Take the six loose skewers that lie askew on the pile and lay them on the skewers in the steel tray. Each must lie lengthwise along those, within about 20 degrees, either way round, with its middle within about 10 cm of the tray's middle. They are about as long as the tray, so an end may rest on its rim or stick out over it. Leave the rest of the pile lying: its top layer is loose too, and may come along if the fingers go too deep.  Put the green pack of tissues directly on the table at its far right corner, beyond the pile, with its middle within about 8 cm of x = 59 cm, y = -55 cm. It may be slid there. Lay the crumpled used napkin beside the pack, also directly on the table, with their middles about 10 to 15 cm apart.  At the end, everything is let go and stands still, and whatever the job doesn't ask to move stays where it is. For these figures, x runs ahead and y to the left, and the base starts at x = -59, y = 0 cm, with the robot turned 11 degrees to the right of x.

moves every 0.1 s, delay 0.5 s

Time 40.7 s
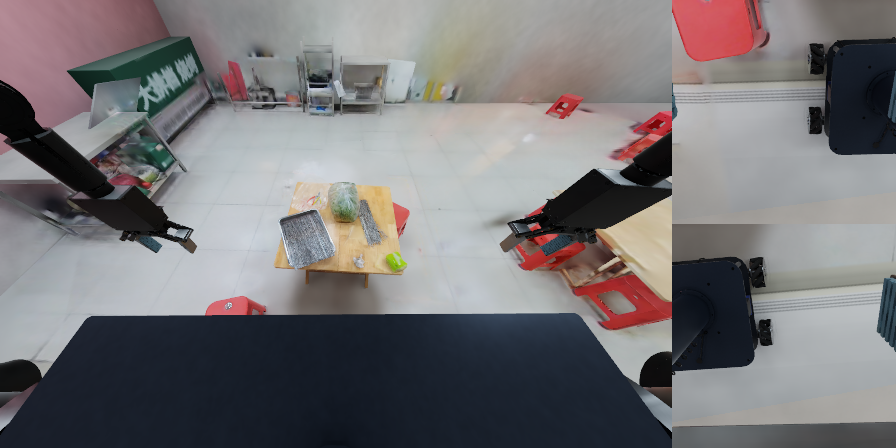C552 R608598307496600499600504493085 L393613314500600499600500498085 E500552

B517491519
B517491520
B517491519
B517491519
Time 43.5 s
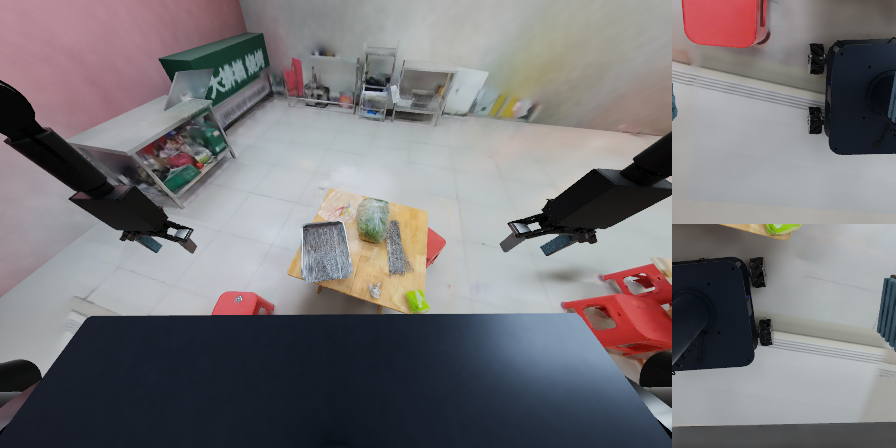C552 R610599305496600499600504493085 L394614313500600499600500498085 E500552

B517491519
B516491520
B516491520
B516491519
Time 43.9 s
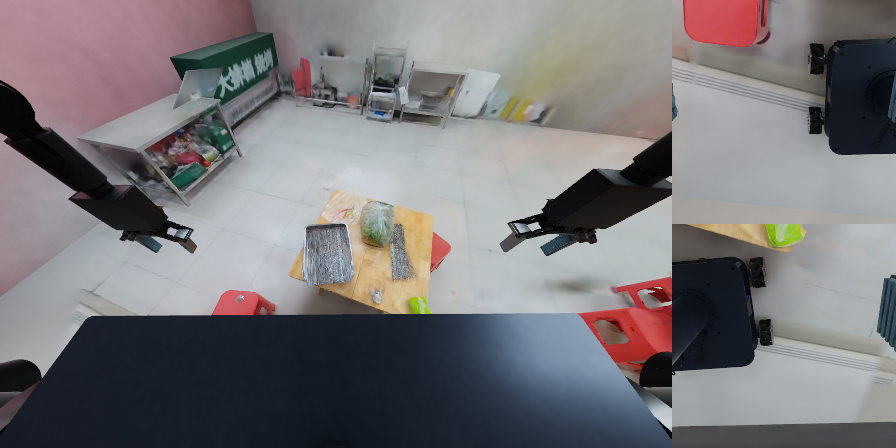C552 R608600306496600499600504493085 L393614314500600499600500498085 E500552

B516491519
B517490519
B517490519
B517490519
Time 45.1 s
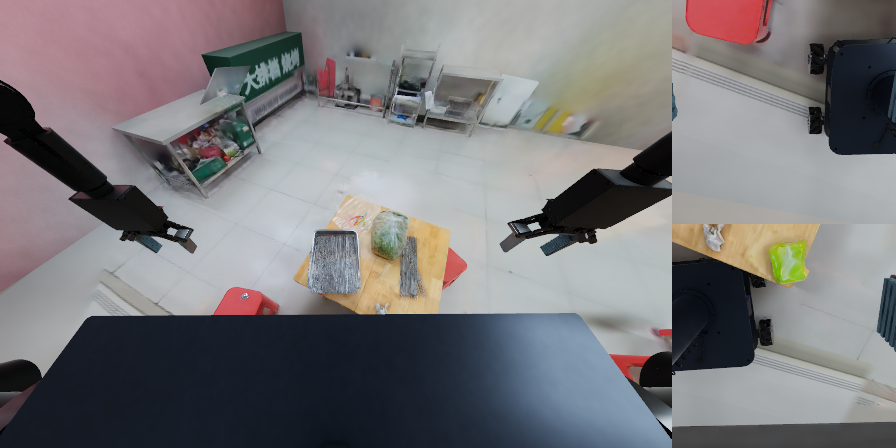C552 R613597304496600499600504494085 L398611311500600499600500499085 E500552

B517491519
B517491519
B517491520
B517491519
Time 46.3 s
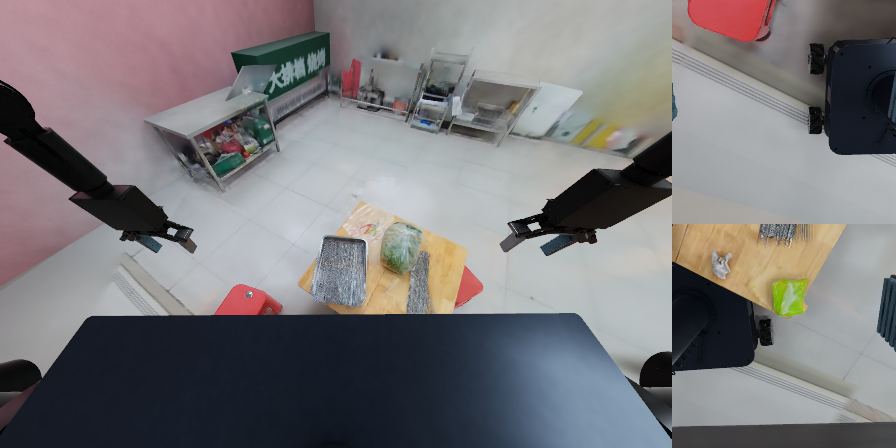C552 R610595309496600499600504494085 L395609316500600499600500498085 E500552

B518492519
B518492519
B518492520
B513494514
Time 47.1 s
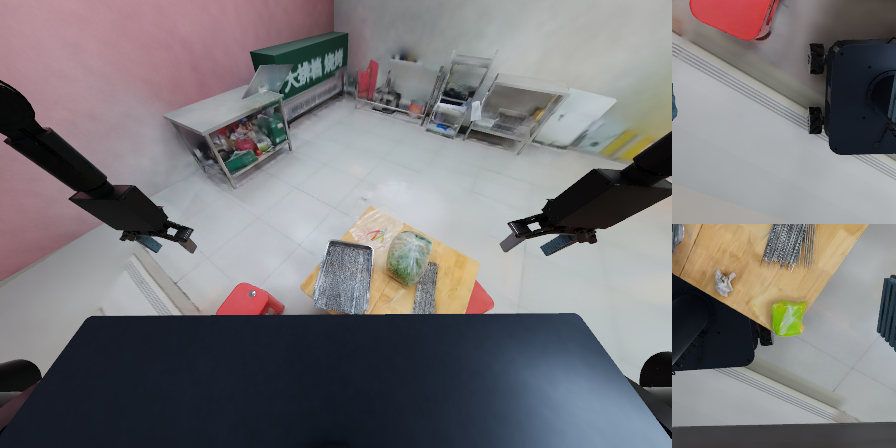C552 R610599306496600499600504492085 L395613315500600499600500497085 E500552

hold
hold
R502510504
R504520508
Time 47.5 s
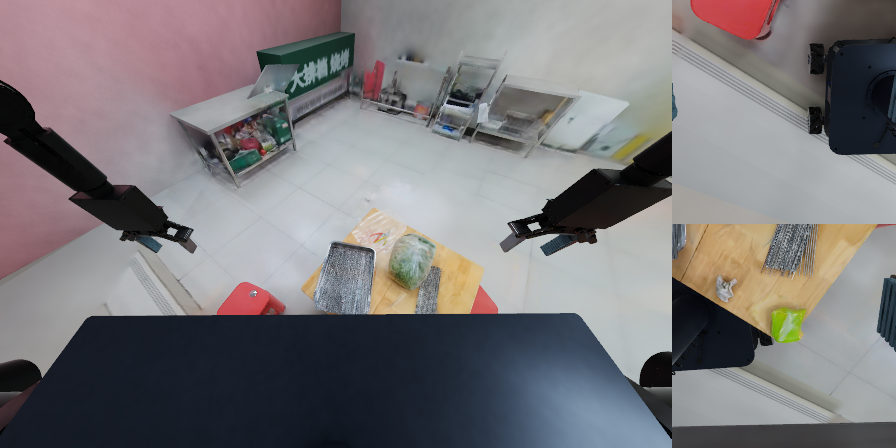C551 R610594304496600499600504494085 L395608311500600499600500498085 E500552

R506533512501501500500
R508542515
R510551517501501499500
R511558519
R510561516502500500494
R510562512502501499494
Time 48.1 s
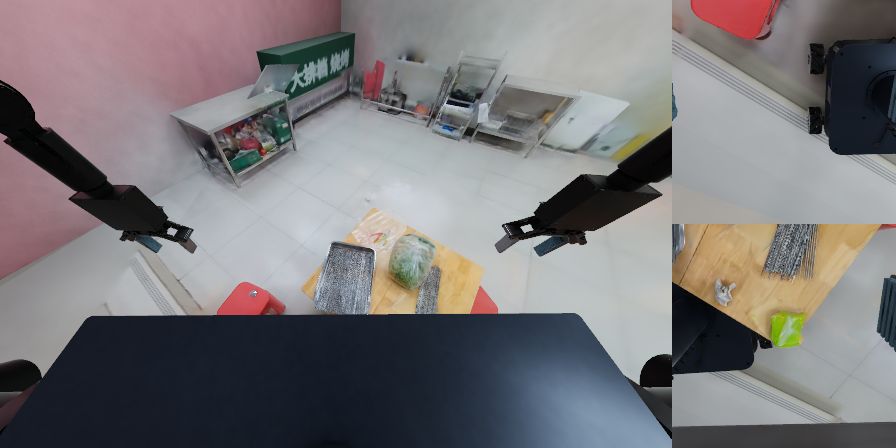C551 R611600307496600499600504493085 L395608311500600499600500498085 E500552

R510563507502501499493
R508564502502501499500
R508563496502501499495
R506564492502501499500
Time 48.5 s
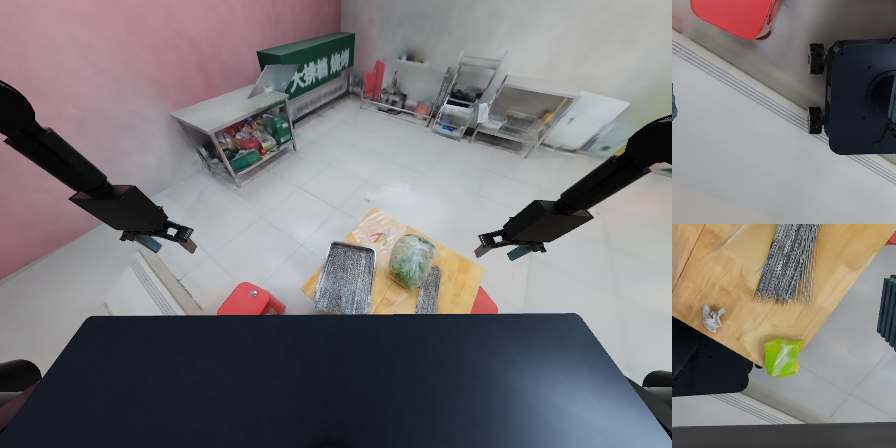C551 R615622315497600502600503493085 L395608311500600499600500498085 E500552

R505564486502501499494
R503563481502501499500
R502561475503501499494
R501559471503500499495
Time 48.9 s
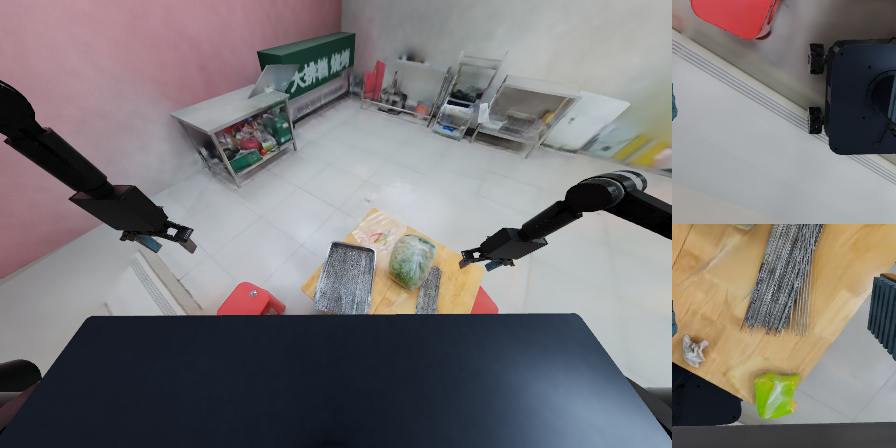C551 R619649318498600506600503492079 L395608311500600499600500498085 E500552

R499557466503501500493
R500555462503501499500
R499553460503500499493
R497553460503500499495
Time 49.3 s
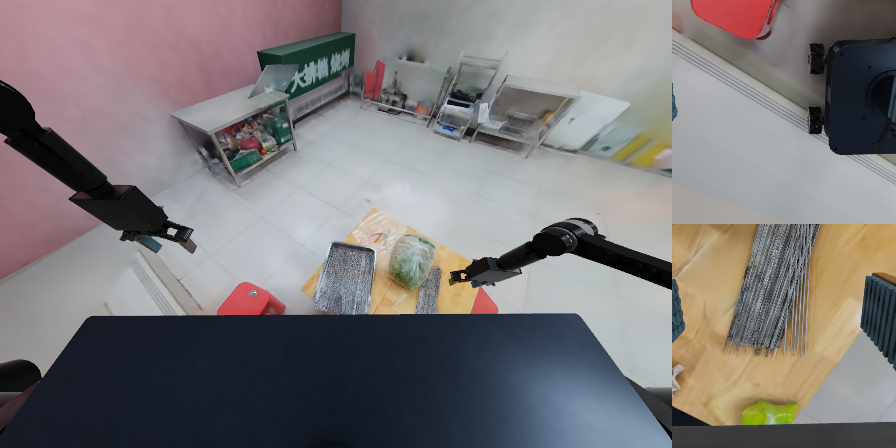C551 R621676313500599511600502490073 L395608311500600499600500498085 E500552

R497552460503499499494
R495550461503498499500
R496543466502499499495
R495535472502498499500
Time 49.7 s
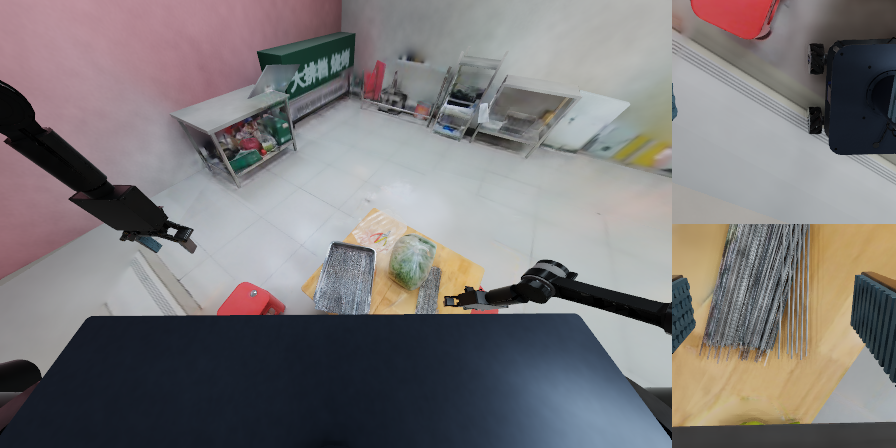C551 R621700299501599517599501487066 L395608311500600499600500498085 E500552

R497525480
R497517486501499500500
R499508494
R499502498
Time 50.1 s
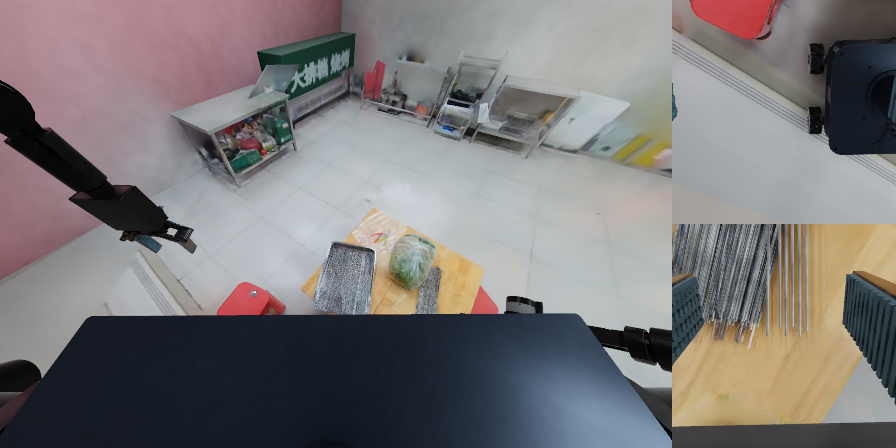C551 R621722284503597522599500486061 L395608311500600499600500498085 E500552

hold
hold
hold
R502512498495500500500
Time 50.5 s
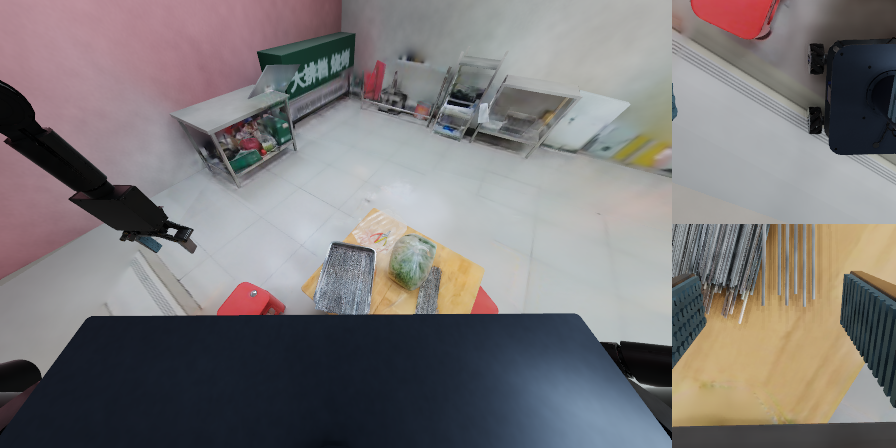C551 R620731276503597524599500486059 L395608311500600499600500498085 E500552

R503524495491500501500
R502534496489502503500
R503541495486502503500
R500533497491503502500
R496523500498503501500
R498512499
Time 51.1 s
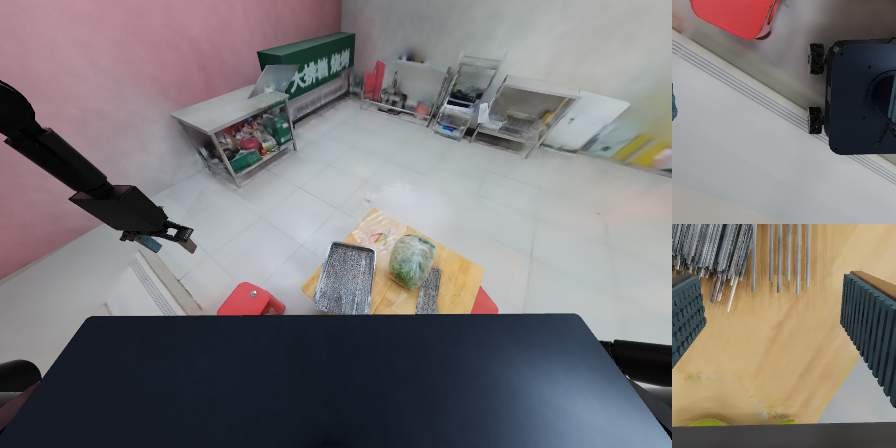C551 R621735275504598519599499488059 L395608311500600499600500498085 E500552

R497503499
hold
hold
R501500502
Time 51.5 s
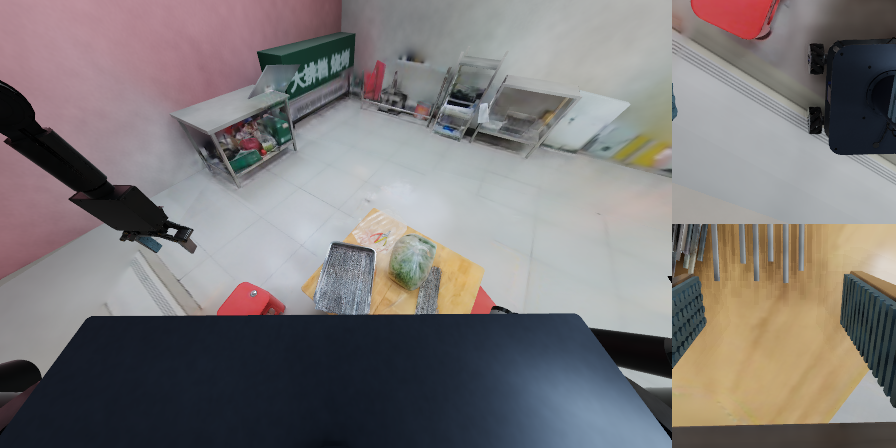C551 R623750273501600505599499486059 L395608311500600499600500498085 E500552

R502500504
R502499505500500500493
R502498504500500500493
R502498502500500500486
R501498501500500500491
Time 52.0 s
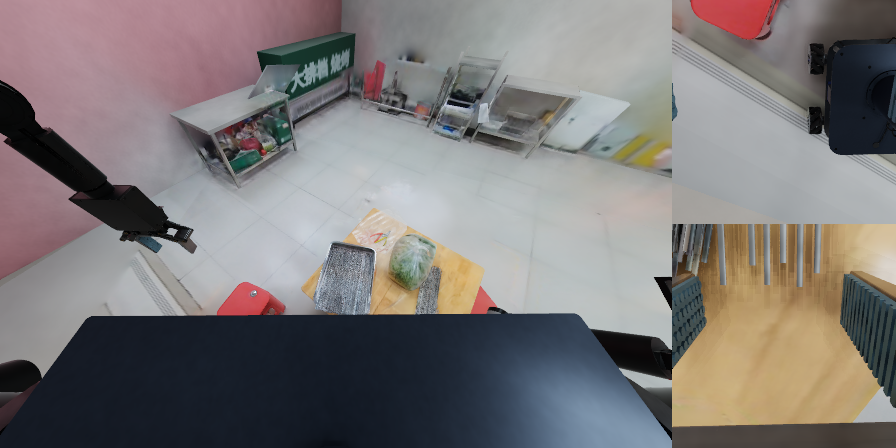C551 R622752273501600505599499486059 L395608311500600499600500498085 E500552

R502498502500500500487
R503498502500500500494
R503498503500501500491
R502499505500500500495
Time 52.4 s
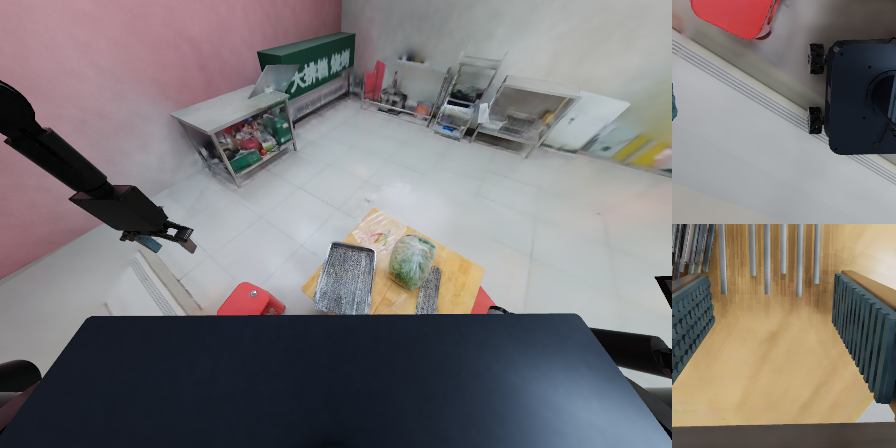C551 R622752274501600505599500487051 L395608311500600499600500498085 E500552

R502499507500500500493
R502499509
R502499509500500500492
R502499507500500500494
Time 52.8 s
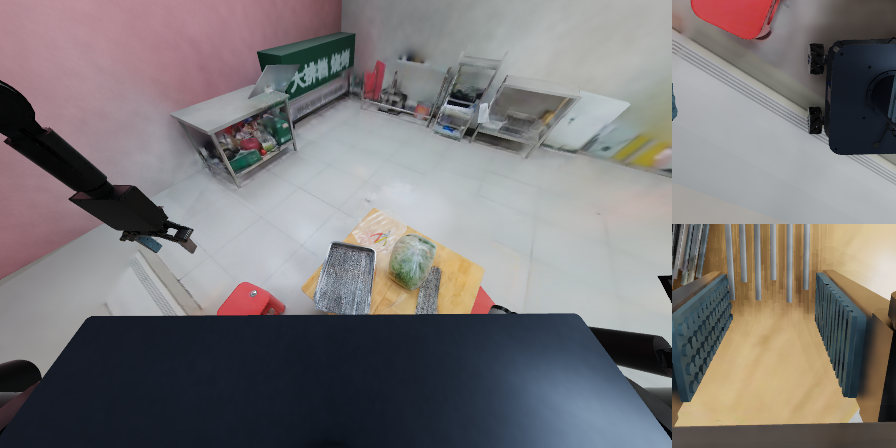C551 R623751275501600505599500486037 L395608311500600499600500498085 E500552

R500499505500500500489
R500500503500500500493
R500500501500500500488
R500499501500500500494
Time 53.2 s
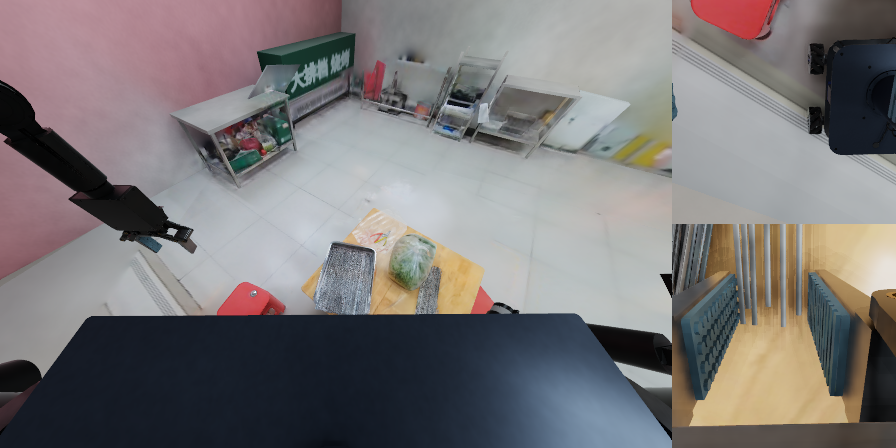C551 R625751278501600505599500486030 L395608311500600499600500498085 E500552

R500499500500500500483
R500500500500500500485
R501500500500500500487
R500500500500500500487
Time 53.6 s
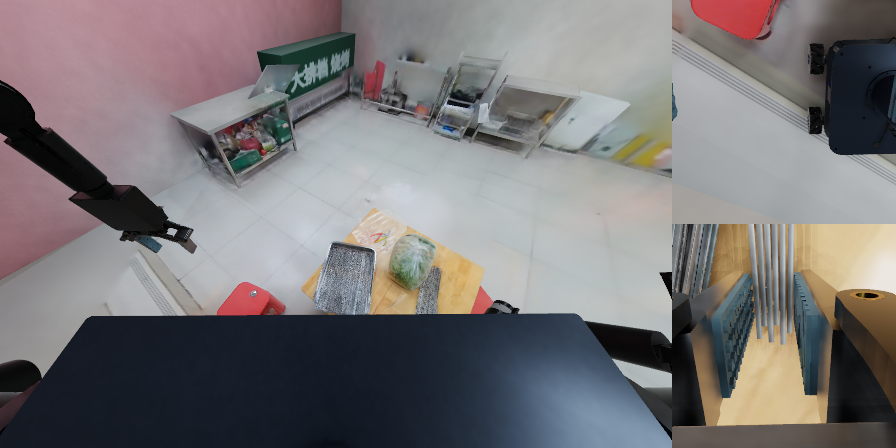C551 R625750280501600505599500487017 L395608311500600499600500498085 E500552

R500500500500500500487
R500491500500501500490
R500484500
R501480501500504500490
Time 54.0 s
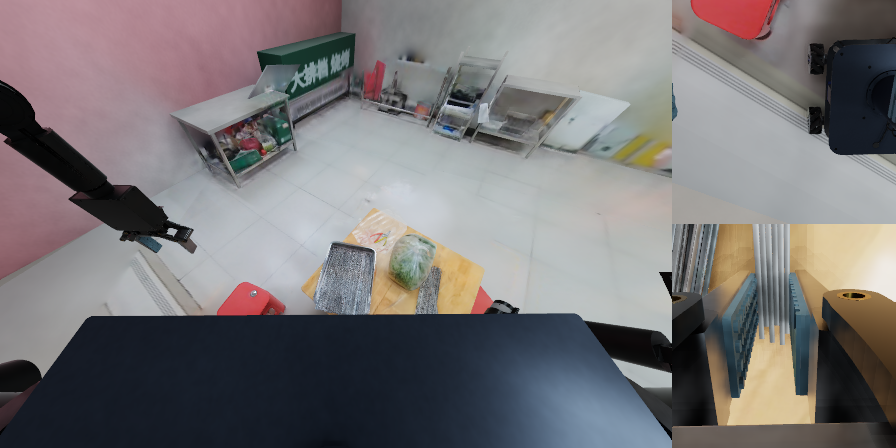C551 R625750280501600505599500487013 L395608311500600499600500498085 E500552

R502478501500508500490
R500487500500504500490
R502497500
hold
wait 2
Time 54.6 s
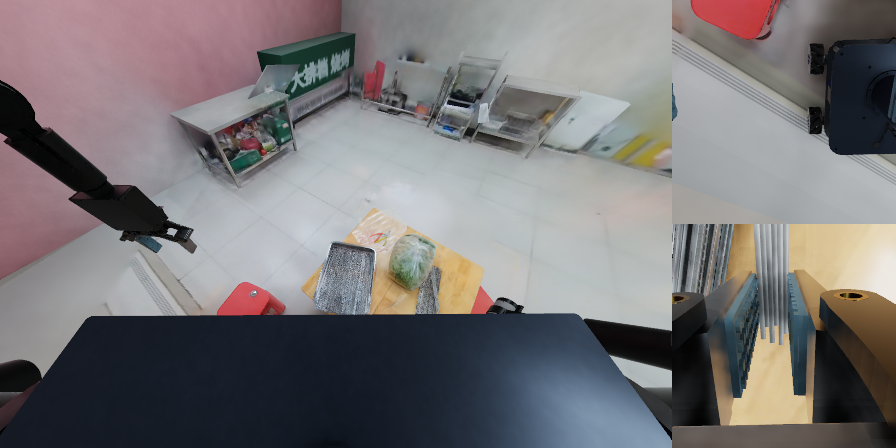C551 R624744280501600504598500481012 L395608311500600499600500498085 E500552

R497493498504500499490
R495487495508501498490
R494483492511500497490
R493480491512499496490
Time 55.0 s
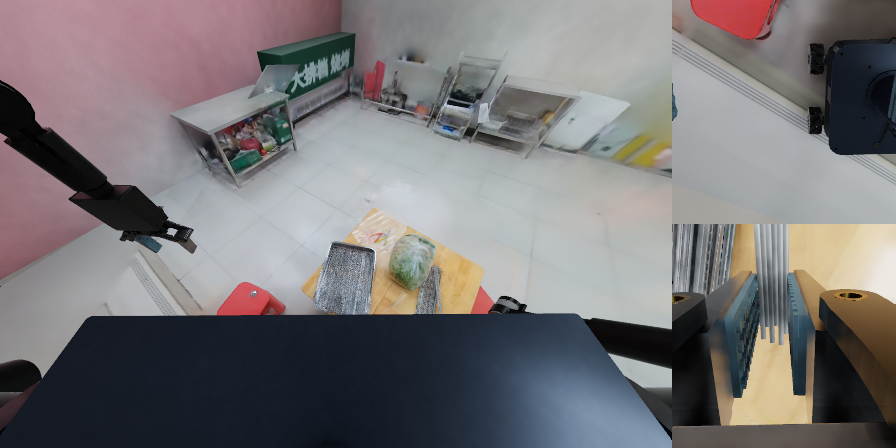C551 R624742280501600504598500479012 L395608311500600499600500498085 E500552

R491477490514498496490
R491475490515499496490
R484474487516499495490
R479471489517500495490
R465475495515500496490
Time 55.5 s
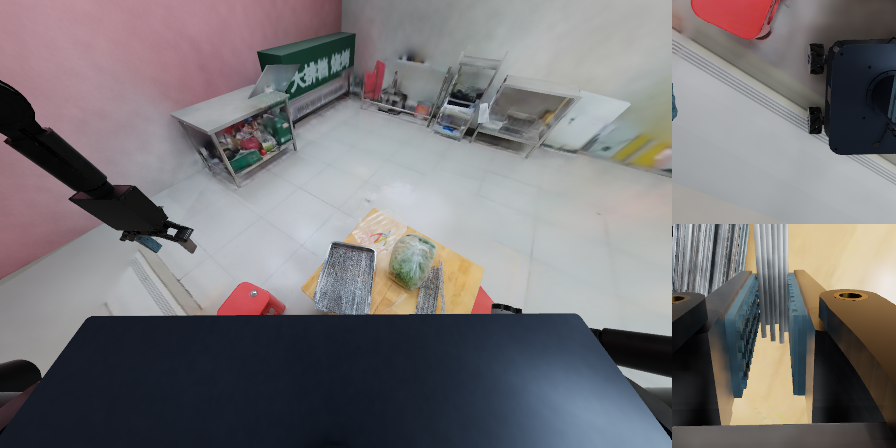C551 R622736279505598518597500476012 L395608311500600499600500498085 E500552

R454480499513501497490
R447489509507500499490
R444497514502500500490
R444499519
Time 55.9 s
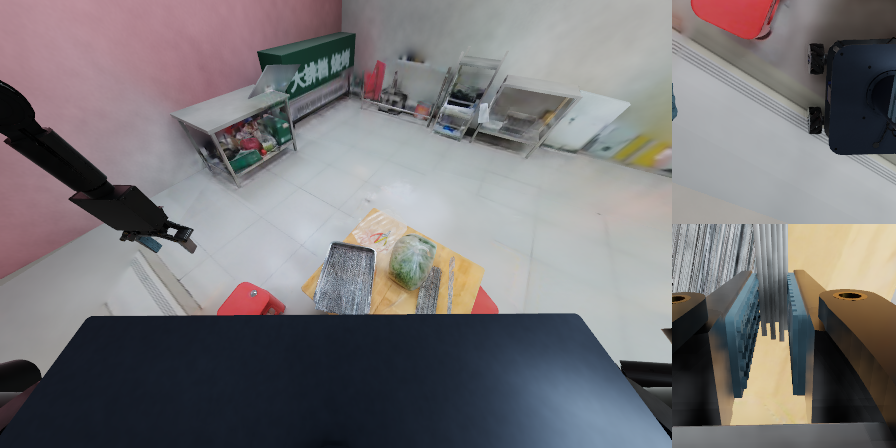C551 R618724275512590541597499475012 L395608311500600499600500498085 E500552

R445500519
R445500520
R445501519
R445501519500501501490
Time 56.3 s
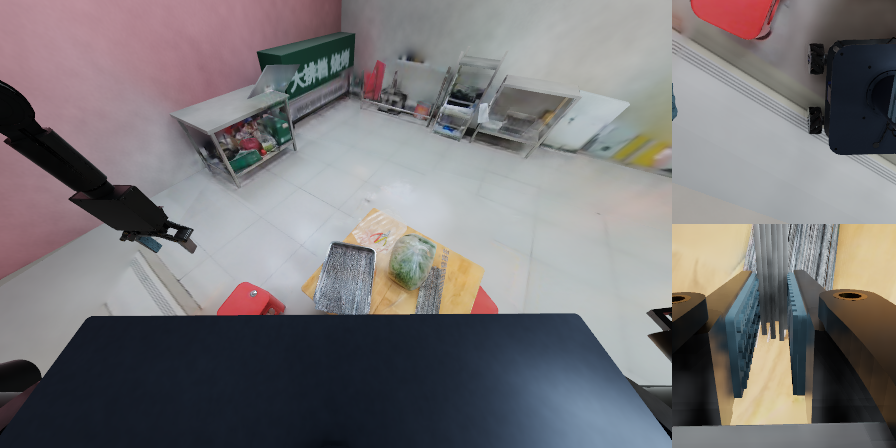C551 R598717277515583554597499475012 L395608311500600499600500498085 E500552

R445500519
R444502519497500502491
R446504518495500502491
R448506518491501503491
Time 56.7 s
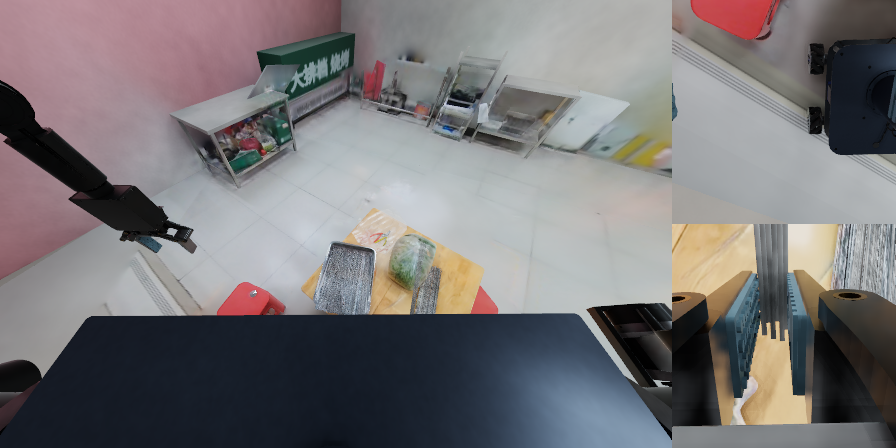C551 R576718285515582555597499474012 L395608311500600499600500498085 E500552

R450509516487501505491
R453513515483501506491
R453514516480500506491
R456515514479501506491
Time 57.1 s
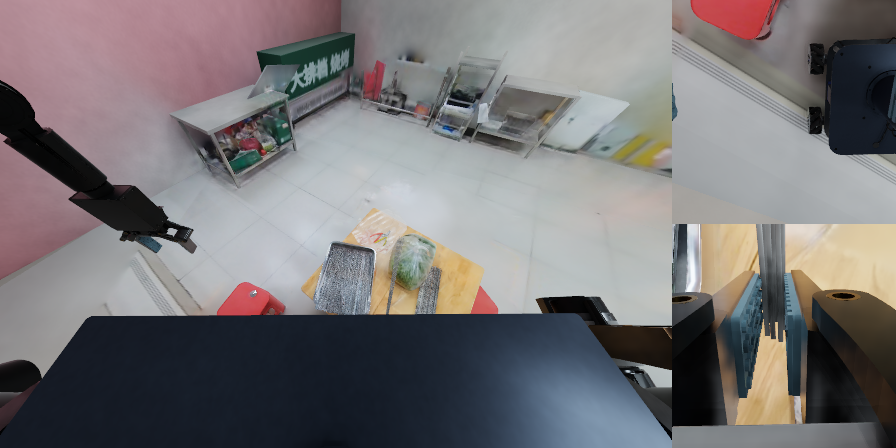C551 R553719292515584552596499474009 L395608311500600499600500498085 E500552

R456514514479501507491
R463515512482501506491
R469516509485502505491
R483517507491501503491
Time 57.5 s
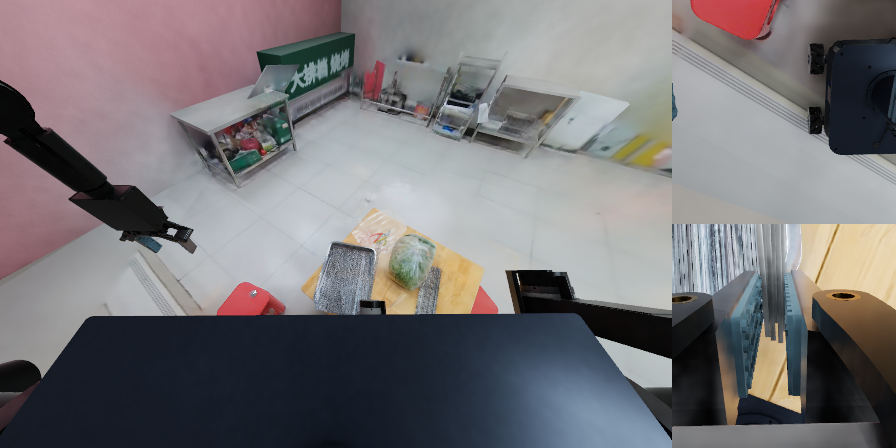C551 R533725298510595531596499473009 L395608311500600499600500498085 E500552

R492516502495502502491
R496508500498501501519
R499501499499500500519
R500500499500500500516
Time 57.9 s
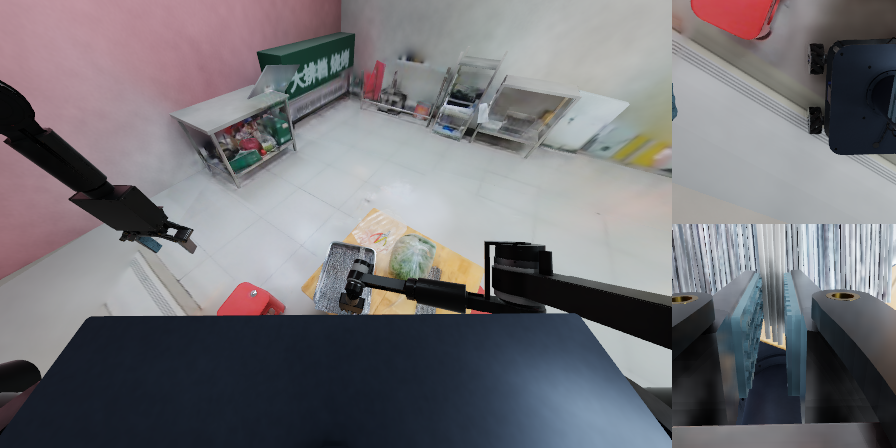C551 R517732303502600502597498474009 L395608311500600499600500498085 E500552

R499500500500500500506
hold
hold
hold
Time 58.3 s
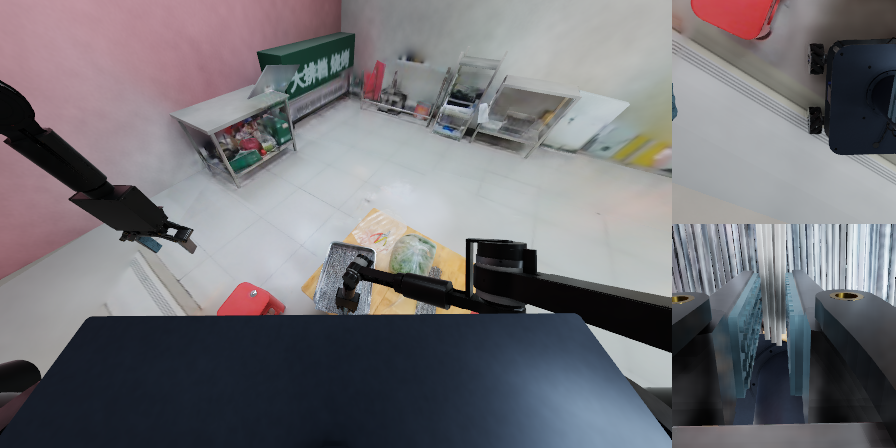C552 R511743304499600495596499473016 L393613312500600499600500498085 E500552

hold
R500488499502496502500
R501477499503492504500
R514472489503491504508
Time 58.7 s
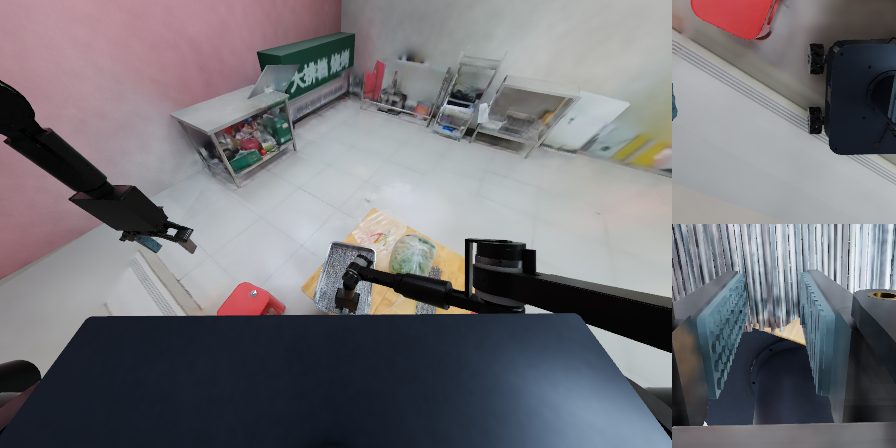C552 R511743304500600495596499473024 L393613312500600499600500498085 E500552

R528472482503491502508
R538483470500494498515
R550497464498498494512
R551501460498499492517
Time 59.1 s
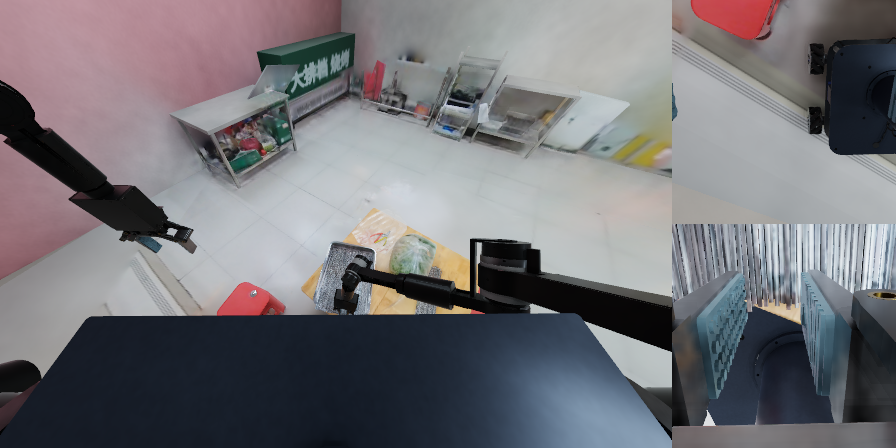C552 R509739302496600496597503477024 L393613312500600499600500498085 E500552

R551501460499499491513
R551501460499500491517
R551501459499501490512
R551501459499501489517
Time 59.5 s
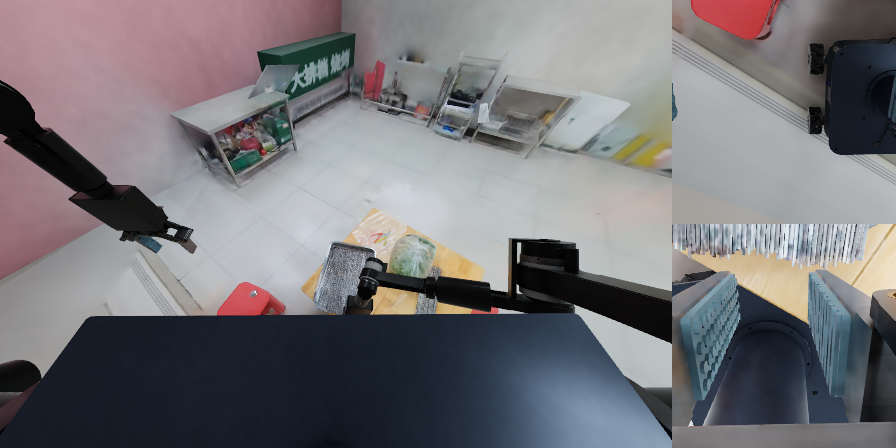C552 R522730293497600498599503487033 L393613312500600499600500498085 E500552

R551501459498501489513
R551501459498502489518
R550501459498502489513
R549500459498502489517
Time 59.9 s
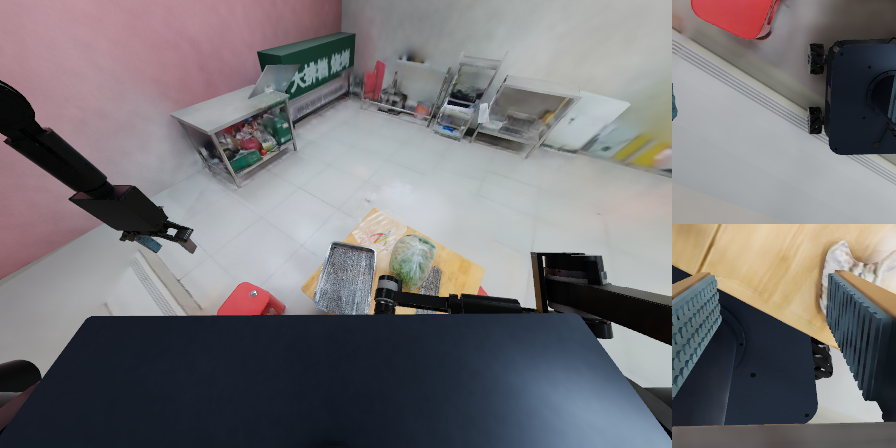C552 R544730276510599496599490487049 L393613312500600499600500498085 E500552

R549500459498502488512
R543510467497502484512
R536518477497504481508
R523519487498502489506
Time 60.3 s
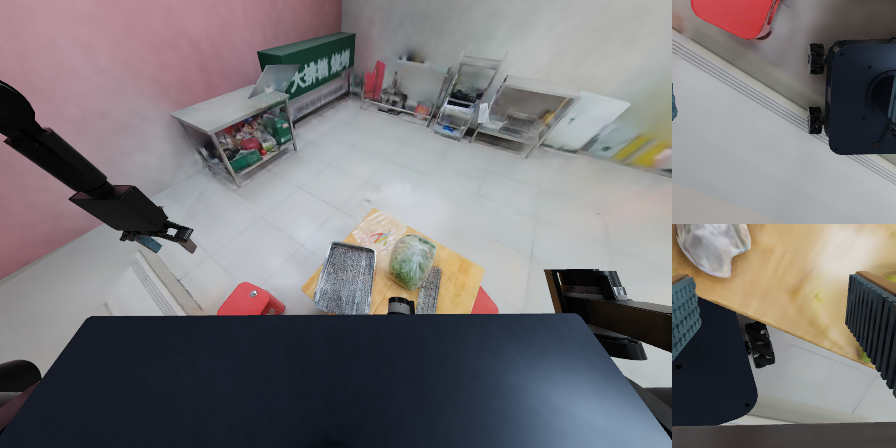C552 R566730259526596494595473485066 L393613312500600499600500498085 E500552

R511518495500500498505
R504510498
R501502499
hold
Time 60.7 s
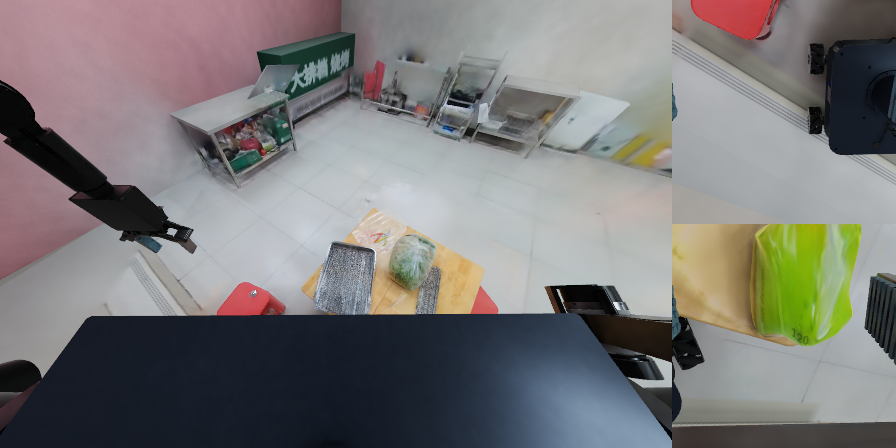C552 R587733245547588490586452482078 L393613312500600499600500498085 E500552

hold
R507509498
R514517496499501500500
R518522495499502500500
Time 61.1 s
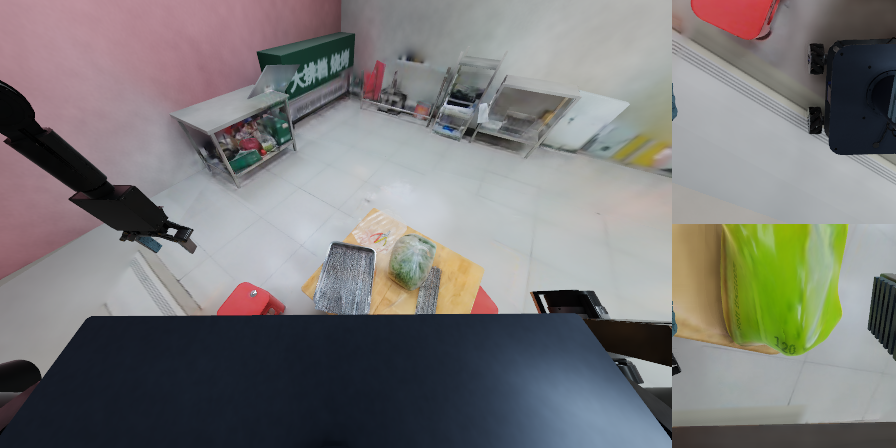C552 R591738242551585489583448482079 L393613312500600499600500498085 E500552

R520526495500502500500
R515521495
R510514496
R508511498
R506510498
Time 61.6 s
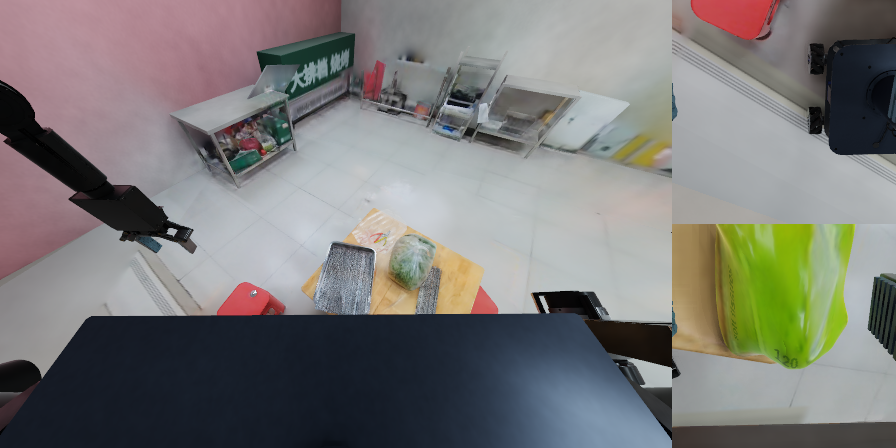C552 R594743242551585488583448481079 L393613312500600499600500498085 E500552

R503506499500501500460
R501501500500501500460
R500500500500500500466
R499500500500500500472
